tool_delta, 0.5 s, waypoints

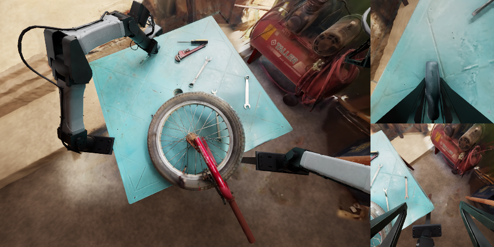R 459 318 240, 6 88 47, 99 -1 -12, 98. L -196 615 559, 22 92 32, 79 2 -61, 25. Camera 632, -4 97 24, 100 5 0

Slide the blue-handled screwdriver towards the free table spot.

R500500500 L488509451475505549475
